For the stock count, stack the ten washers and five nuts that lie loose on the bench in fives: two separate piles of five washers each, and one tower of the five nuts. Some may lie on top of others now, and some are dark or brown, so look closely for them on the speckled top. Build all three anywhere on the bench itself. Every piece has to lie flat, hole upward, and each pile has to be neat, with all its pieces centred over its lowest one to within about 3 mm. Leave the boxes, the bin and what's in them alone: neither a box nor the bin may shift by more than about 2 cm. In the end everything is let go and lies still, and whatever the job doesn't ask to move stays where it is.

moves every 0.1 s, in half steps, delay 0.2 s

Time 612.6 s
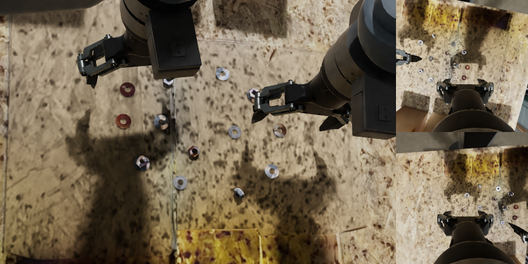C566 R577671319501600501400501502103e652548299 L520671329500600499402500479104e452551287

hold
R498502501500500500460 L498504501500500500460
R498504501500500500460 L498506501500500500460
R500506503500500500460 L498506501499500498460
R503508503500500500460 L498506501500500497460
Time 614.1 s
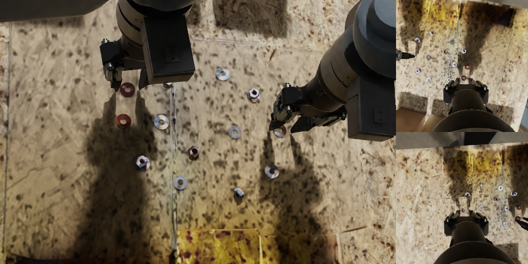C566 R577674319500600500400500502033e651550300 L519674330500600500402500479033e453553287

R501508502 L499506498
R501506502 L500506497
R503506500 L500506497
R503506500 L500506497
R503506500 L500506497
R503506500 L499506496
R503506500 L499506496
R503506500 L500506497
R503506500 L500506497
R503506500 L499506496
R503506500 L499506496
R503506500 L499506496
R503506500 L499506496
R503506500 L499506496
R503506500499500498477 L499506496497500500477
R503504500499500498477 L499504496497500500477
R504504499500502497485 L500504497499500498484
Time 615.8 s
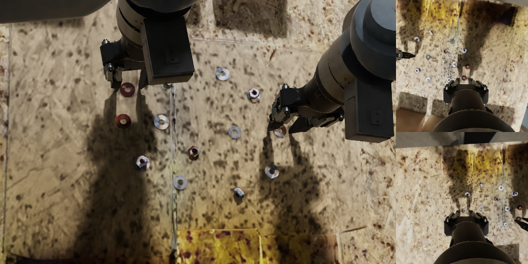C566 R577675320500600500400500502029e651551300 L519675330500600500402500479029e453554287

R506502498500502497490 L502502496500502500490
R506492498499500498490 L502492496500502500490
R506482498499500498490 L502482496499500498490
R490482501 L499482493
R473488503 L496488490
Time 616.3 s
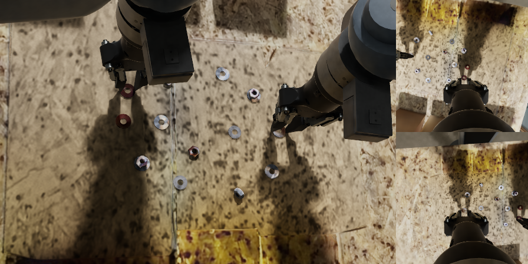C566 R577675320501600500400501502020e650551301 L519675330500600500402500479020e453554287

R454494506 L497494479
R451498505 L494496476
R466498504 L495498483
R474498504 L497498487
R474498504 L495496488
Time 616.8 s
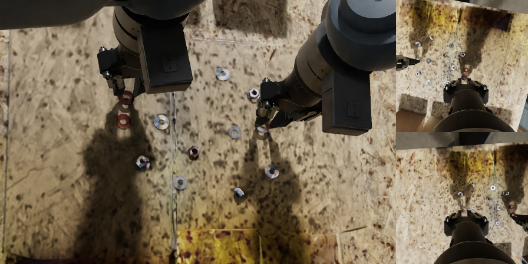C566 R569673320501600500400501502020e645550304 L519673326501600499402501479020e450552285

R471498504 L494498487
R479498503 L496498490
R481498503 L498498491
R486498502 L498496494
R487498501 L496496495
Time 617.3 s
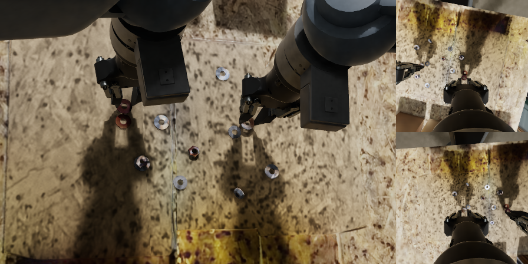C566 R563673321501600500400501502020e640551306 L518673323501600499402501479020e449552284

R489498499 L496498495
R487498501 L496498495
R489498502 L496498495
R491498502 L497498497
R496498501
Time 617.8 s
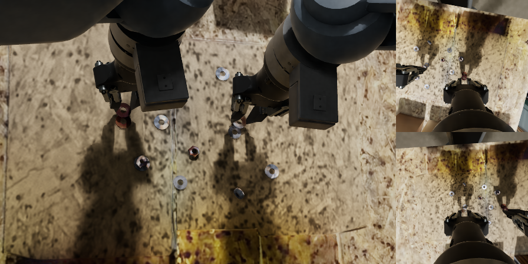C566 R560673321501600500400501502020e637552307 L518673321501600499402501479020e448552284

hold
L498496501
L498496501
hold
hold
hold
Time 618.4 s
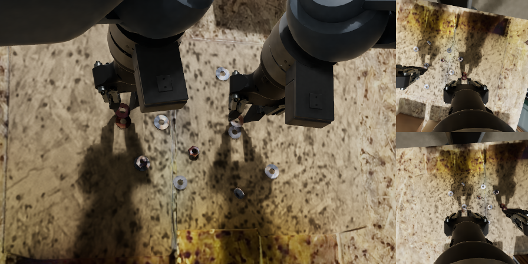C566 R560673321501600500400501502020e636552307 L518673321501600500402501479020e448552283

R500498484
R499498469
R500500473
R502500490 L504502489
R503502500 L504502480
L504504480
R503504500 L502504490
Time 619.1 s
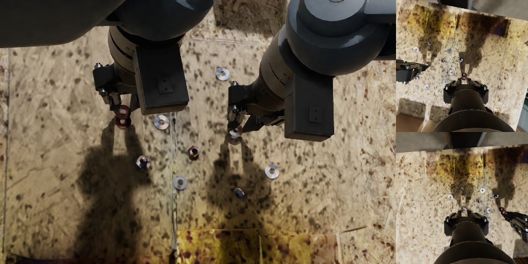C566 R559673317501600500400501502020e636552307 L518673320501600500402501479020e448552283

R503504500 L500504497
R503504500 L499506498
R501504502 L500506497
R501504502 L502504499
L502504499
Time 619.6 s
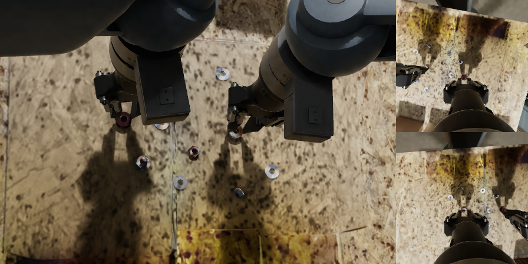C566 R559674317501600500400501502020e636552307 L518673318501600499402501479020e447552283

R500502500 L500504500
L500504500
R500504500500500500514 L501504502500500500514
R500504500500500500513 L501504502500500500513
R500502500500500500510 L501500502500500500510
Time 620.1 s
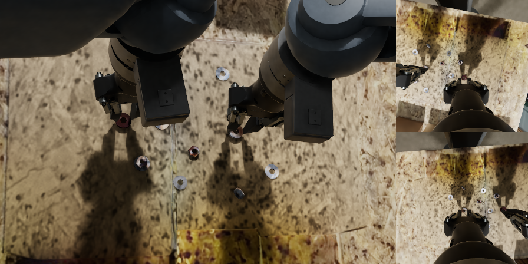C566 R560674317501600500400501502021e636552307 L518674318501600499402501479021e447552283

R500498500
R498488501 L500492500
R498478501 L500486500
R500482500 L500488500
R502492499 L500494500
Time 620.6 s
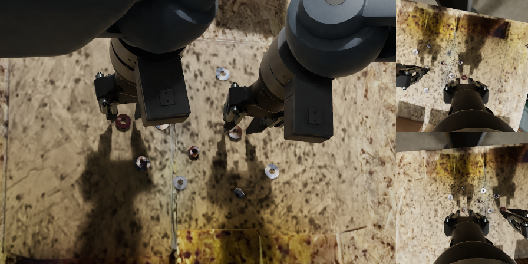C566 R559673317501600500400501502032e636552307 L518673318501600499402501479031e448552283

R502496496
R503496497
hold
hold
hold
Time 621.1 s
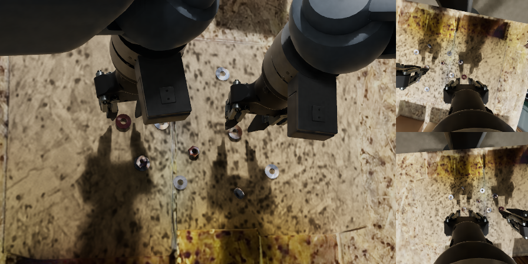C566 R559672317501600500400501502032e637551307 L518672318501600500402501479031e447552283

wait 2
R495500494498502501500e498498501
R482498476495506504500e491490502
R466498455491512508500e483480505
R454496436486516512500e473470505
R452494430486524512500e467460505
R456492429487530509500e460454503
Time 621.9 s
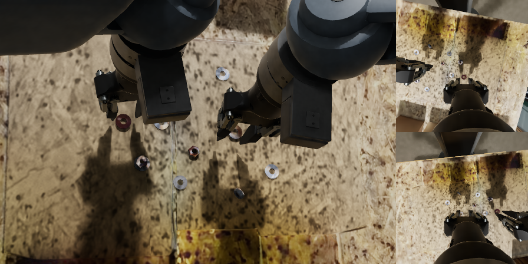C566 R555671310496600495400497509032e634548307 L518672318501600499402501479031e447551283

R466494434488534505500e456448501
R482498446493538501500e453446498
R498500462497540497500e452444494
R516504475501540492500e452444491
R533506492507540486500e454448490
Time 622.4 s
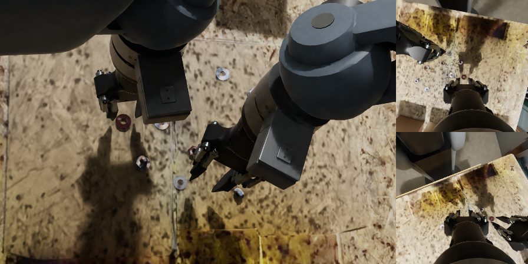C566 R545669294487598487409493541032e625536308 L518672318501600499402501479031e447551283

R548508503510538484500e457452487
R555506508511532482500e461456486
R554506513511526482500e468464488
R546502513509518486500e475474490
R531502510508510491500e486484493
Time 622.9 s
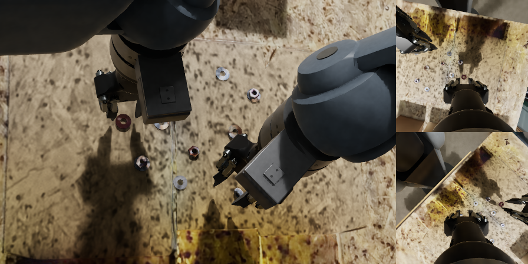C566 R555670293496600495429500570032e615524305 L518672318501600499402501479031e447551283

R514502507505504496500e493494498
R504502502
hold
hold
hold
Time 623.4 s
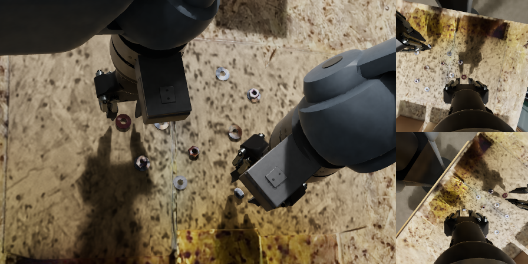C566 R560670294501600499434501575032e612521304 L518672318501600499402501479031e447551283

hold
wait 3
R500504500500500500494
R500508500500500500494
R500516500
R500522500
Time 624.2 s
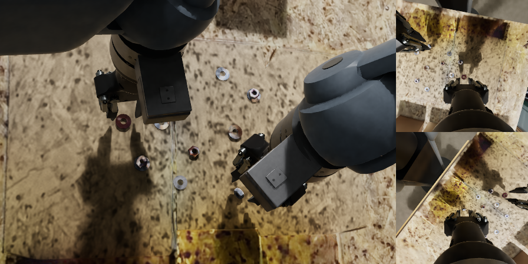C566 R560671294501600500434501575029e611521304 L518672318501600499402501479031e447551283

R500518500
R500514500
R500508503500500500480e508516506
R501504504500500500480e510514505
R498500501500500500487
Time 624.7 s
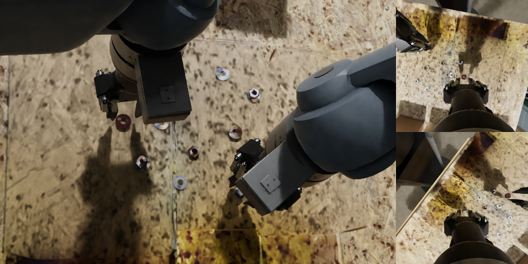C566 R560674294500600499434501575023e610524305 L518672318501600499402501479031e447551283

R498500501500500500492
R500500500500500500492
R500500500500500500492
R500490500
R500482500
R495484507489500512490
R489492512479500524490
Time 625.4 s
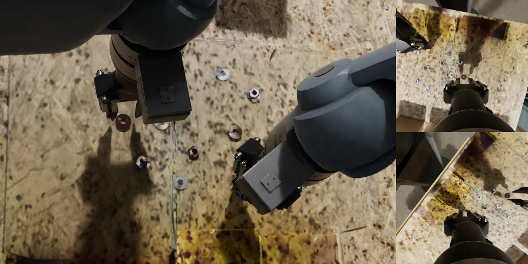C566 R560674294500600500434501575015e613525306 L518672318501600499402501479031e447551283

R494498527477504525490
R493500525476502527490e582536497
R491502524477502528490e578546498
R490502525477504528490
R491502524476502527490
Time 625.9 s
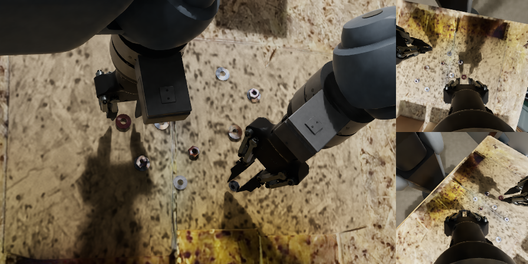C566 R557672296479596480433501574015e628528304 L518672318501600499402501479031e447551283

R494504527476502527490
R491504526477502528490
R488504526477504528490
R496510520486504515490
R501518513
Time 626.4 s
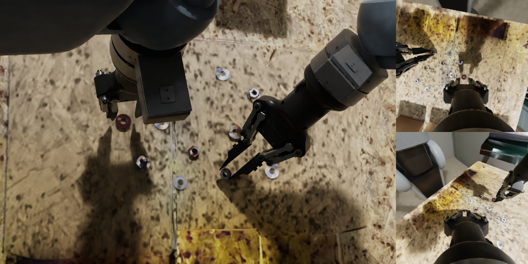C566 R554671300456580459432500574015e639541304 L518672318501600499402501479031e447551283

R497510503
R497506500
R497502503501500502514
R496502501501500502512
R496500501501500502509
